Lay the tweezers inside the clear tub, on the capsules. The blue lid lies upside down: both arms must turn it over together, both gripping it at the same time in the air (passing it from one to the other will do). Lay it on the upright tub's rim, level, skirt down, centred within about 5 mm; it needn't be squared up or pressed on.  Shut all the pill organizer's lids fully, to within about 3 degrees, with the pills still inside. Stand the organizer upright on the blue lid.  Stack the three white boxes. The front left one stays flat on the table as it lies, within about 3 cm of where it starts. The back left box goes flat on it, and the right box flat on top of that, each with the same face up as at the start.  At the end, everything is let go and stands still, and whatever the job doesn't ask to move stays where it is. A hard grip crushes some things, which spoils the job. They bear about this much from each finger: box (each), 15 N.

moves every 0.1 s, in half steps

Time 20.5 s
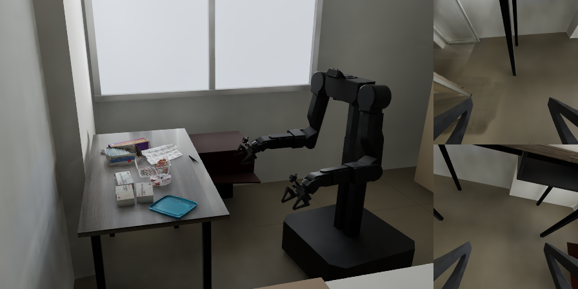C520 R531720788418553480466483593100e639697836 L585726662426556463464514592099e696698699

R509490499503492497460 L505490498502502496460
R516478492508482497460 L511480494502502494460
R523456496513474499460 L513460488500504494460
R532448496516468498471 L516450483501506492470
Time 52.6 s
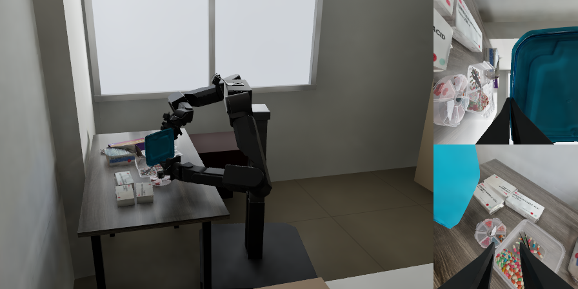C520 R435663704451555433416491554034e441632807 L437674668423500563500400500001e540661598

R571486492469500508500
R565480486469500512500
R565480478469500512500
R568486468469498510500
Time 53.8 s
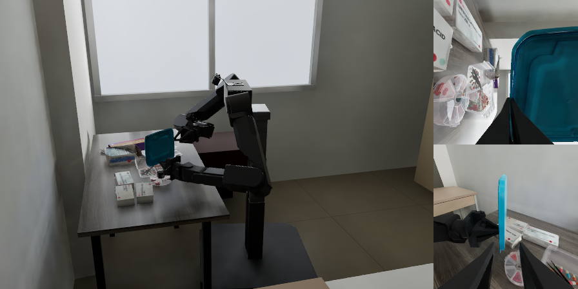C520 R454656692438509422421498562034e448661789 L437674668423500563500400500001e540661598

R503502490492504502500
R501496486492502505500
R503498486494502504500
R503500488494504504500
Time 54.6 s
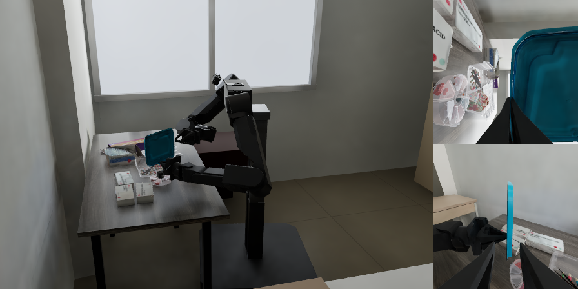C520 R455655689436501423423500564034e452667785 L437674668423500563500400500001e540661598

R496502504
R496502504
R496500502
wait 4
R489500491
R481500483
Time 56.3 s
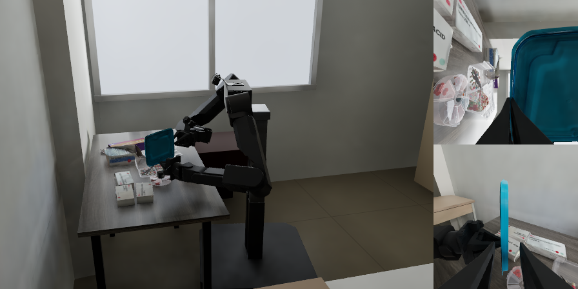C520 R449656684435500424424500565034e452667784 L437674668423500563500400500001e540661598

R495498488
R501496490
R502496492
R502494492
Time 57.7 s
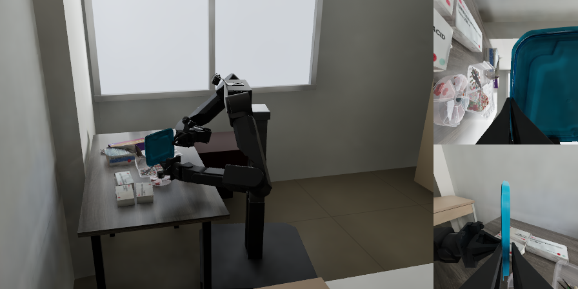C520 R449656683436500423423500564010e451666783 L437674668423500563500400500001e540661598

R502498500500500500492
R500500502500500500494
R500500502500500500494
R500500502500500500495
R500500502500500500495
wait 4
L500500502500502500512
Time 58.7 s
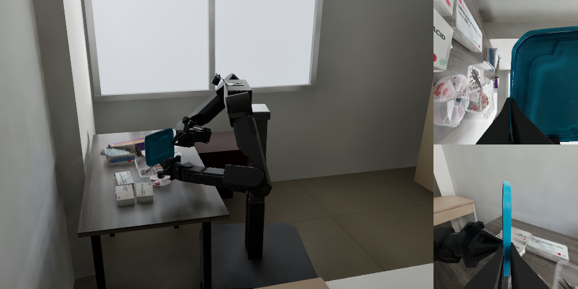C520 R449656682436500423423500564008e451666783 L437674668423500564500400500002e540661598

L500500502500502500512
L498500500500500500508
hold
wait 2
L519500483
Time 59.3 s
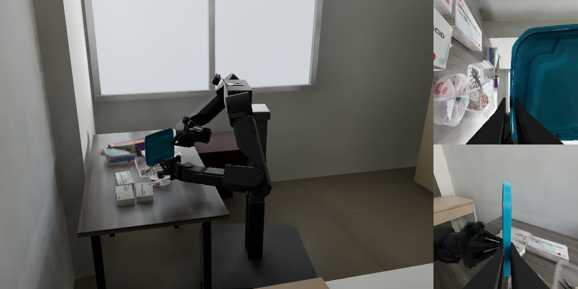C520 R449656682436500423423500564008e451666783 L438673668423499564500400500011e541661598

L540500466
R498504506506502504493 L546506463488506503500
R495508512513504509493 L536500470477512509500e541472492
R493510518523506515493 L515494479471514514500e524492499
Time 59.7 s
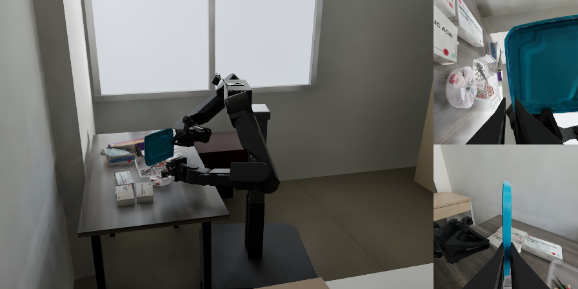C520 R448656684434502425425493566008e449663782 L445673663428503569506401510011e546655595

R491516523529506518493 L505494486473512516500
R488522525533506518493 L502496494473516516500
R484524529533510520493 L499494490471516516500
R484526527533510520493e491480515 L493494488469514518500e487486489
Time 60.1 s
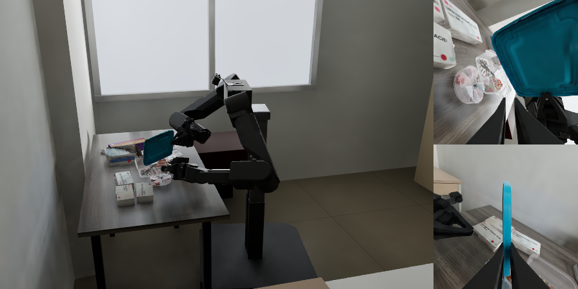C520 R447658689430509429431469565008e443655782 L448673663436509577519406527011e546652594

R484526527533510518493e497488522 L493492490469516520500e487490491
R480526533531510518493 L493490488471516520500
R482522529531510520493 L493490488471514518500
R482520531533510520493 L493492486469514518500
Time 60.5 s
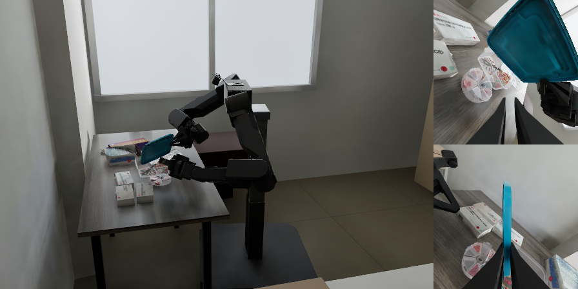C520 R445661694424515437440446559008e442652785 L448672663445517581536416542011e543650592

R484522527533508518493 L495490490471516518500
R482518531533510520494 L493490488471516518500
R482518529531510520494e510508533 L495492490469516518500
R484520529531510518493e518518537 L495494490469516518500
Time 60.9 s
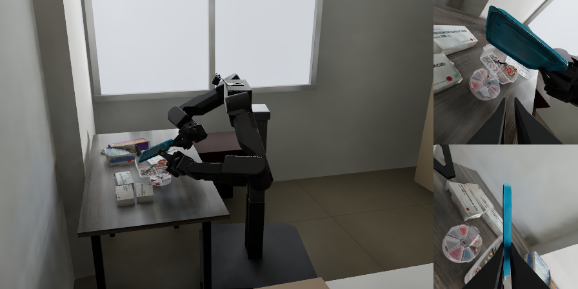C520 R443664699419518444452425545008e441650789 L448671662452528583552432552011e540646590

R482522537527514516493 L496492492471516518500
R490522531529510516493 L496494492471516518500
R490520527531508516493e516518529 L498494492471518516500
R488518529531508518493e522524535 L498494492471518516500
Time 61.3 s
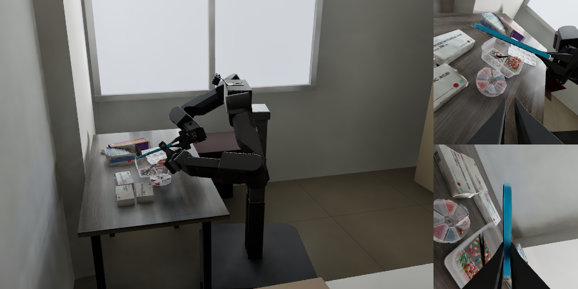C520 R440667705413517454467410529008e443651793 L449670661459539582566451556011e537643588

R486518537525514516493 L496494492469516518500
R494522530529510516493 L498494494471516518500
R494518526529508516493e521520525 L500490496471518518500
R490516527531508518493e526528532 L502490498471518518500
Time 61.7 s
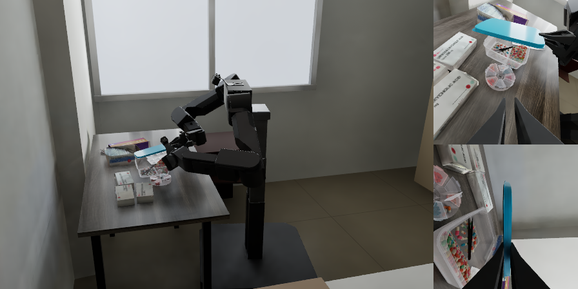C520 R438670710408514463481402510008e445653797 L449670659462551577577472557011e534640586

R490520537527512514493 L502488500471520518500
R494528530527508514493 L504488500471520518500
R495532524525506514493e529532524 L500488498473516516500
R495532520516508505494e537540524 L502492500483510511500
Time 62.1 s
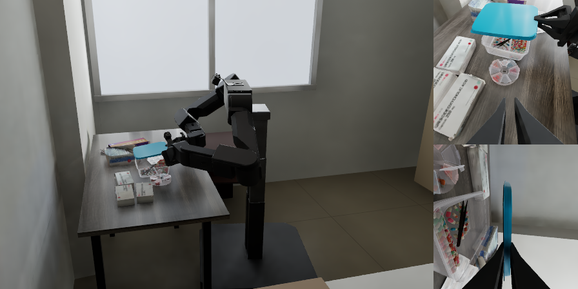C520 R437673714406510468492401493008e449656801 L449669659464561571586491551011e531638586

R497536518504508498493 L502492502490508507500
R498526508 L502496500492506504500
R496532508e539540518 L500494500494504506500
R500534508e549550523 L500496498492504506500
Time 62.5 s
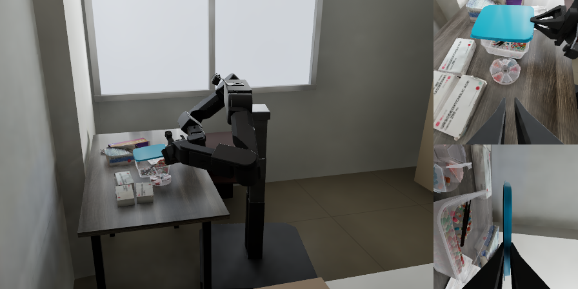C520 R437676714405509469493400493008e454662804 L449669659465562570587495549011e531638586

R501536516502508494493 L502496498492504504500
R497526510504504498494 L500494498494504504500
R496522506e539534514 L502496500494504504500
R496520508e547540517 L500498498494504504500
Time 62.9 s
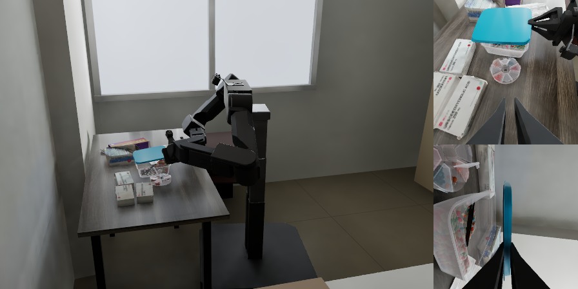C520 R436678714406508468495401491008e459667805 L449668659465563569588497547011e530637585

R501524514500508496493
R497514510
R500512506
R500510504
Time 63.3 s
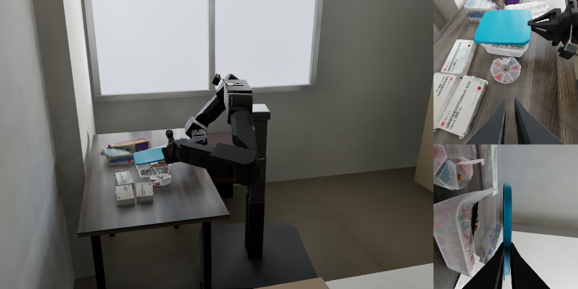C520 R437680715405509470493401492008e462670807 L449668659465564568589499546011e530637585

R500510504
R500508504
R502508504
R500504502
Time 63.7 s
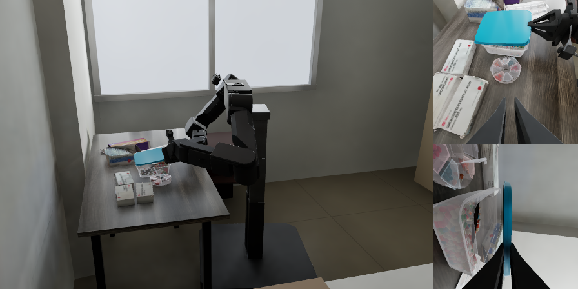C520 R437681715405510471493401492008e463670807 L449668659465564568589499546011e530637585

hold
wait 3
R495510510504498502494 L493508512492496496500
R491518519506496504494 L487516521487492491500
R493530520506498502494e528512526 L479516543485492489500
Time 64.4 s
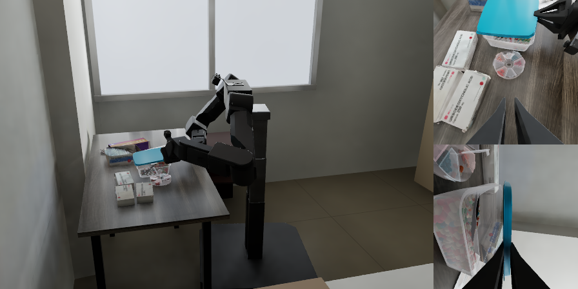C520 R435683718405508470495401489008e464670809 L447671659466573559586499551011e525639586

R498532508e535526514 L475524555481492485500
R506526506 L472522564481492487500
R502506506 L472524562479492485500
R502504508 L478528567485496487500
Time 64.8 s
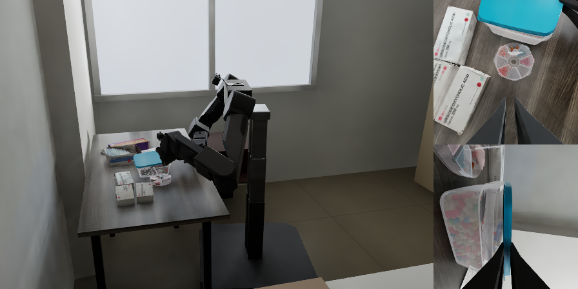C520 R435686719405508470495401489008e469673812 L441677668470587540581500559011e510650593

R501504510e521510513 L476526561490496493500e422522533
R503504508e525514512 L485528547493496490500e437500520
R506502506 L488522527490500493500
R506500502 L488520527
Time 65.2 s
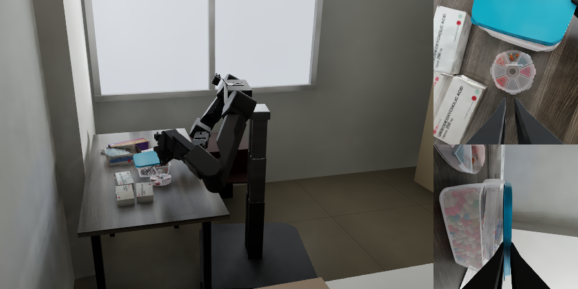C520 R435686720405508470495401489008e471674813 L438681676473590534580501560011e498652597

R506502502498500498493 L492524528e473494508
R506504502 L491520517e476482499
R506504500e520512505 L494516506
R506504500498498498493e520512505 L494518504
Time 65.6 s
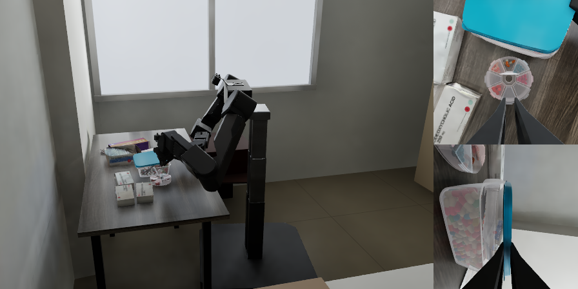C520 R435686720405508470495401489008e472675813 L437683680474590535581501559011e494651599

R504504502 L494518508
R500500500 L493518510e482488501
R500500498498500500493 L495514514e480482499
R500502498494500500494 L498508504
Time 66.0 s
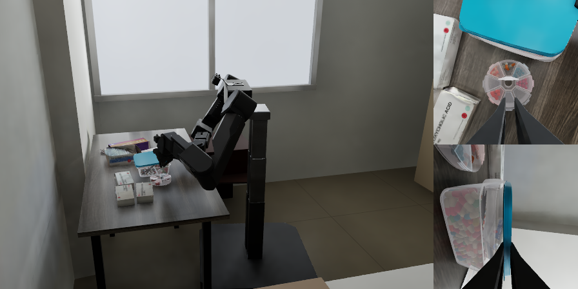C520 R435686721405508471494401491008e474675814 L436685682473590535581501559011e492650599

R500504498492500500493 L498506496
R500504498 L498506496
R496504500e512508501 L498506498e498492498
R496502500e510508499 L500506498
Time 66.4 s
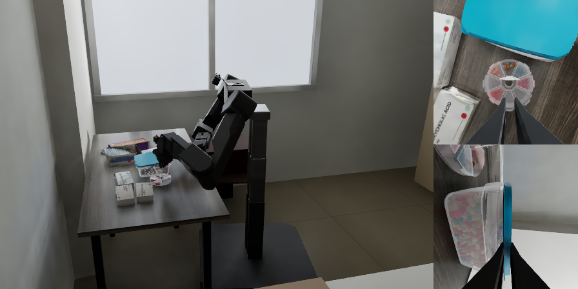C520 R436687721405508469494400494008e475676814 L436686681474590535580500560011e491649599

R496502502
R496502500
hold
hold
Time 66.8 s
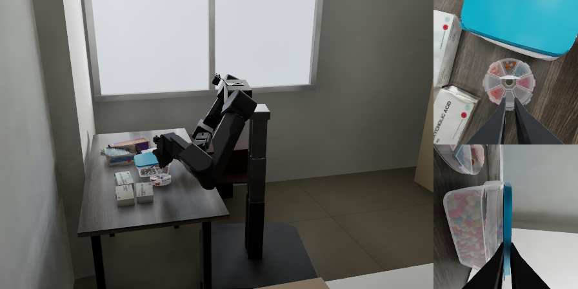C520 R436687721405508470494400494008e476676814 L436686681474590535580500560011e491649598

hold
hold
hold
R500502498500500498514 L498518506
R500502498500500498510 L495538512
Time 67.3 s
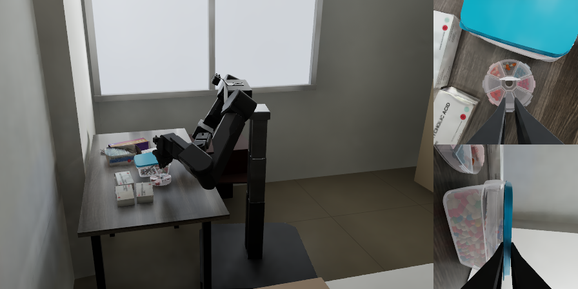C520 R435687721405508470494400494013e476677814 L435687681473590535580500560011e491649599

R500500498500500500508 L491550521
L488552533
L485538543
L481524543
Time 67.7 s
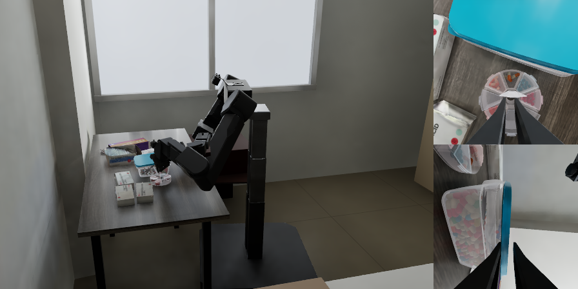C520 R435687721405507470494400494016e476677814 L432694687474590535580500561011e487653603

R508498500 L479518541
R514494503 L480520537e466508528
R524494505 L485512519e477496515
R532492506 L494504508
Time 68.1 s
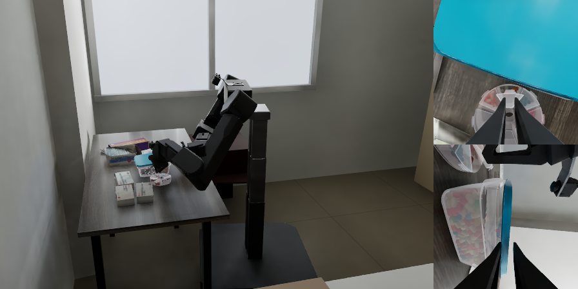C520 R436687722404507472494400493016e477677815 L429697692475590535580499560011e482655608

R547490517e537510522 L498512506
R561482526e546508533 L500524506
R566472538 L500534504
R560454538494498502500 L503536508
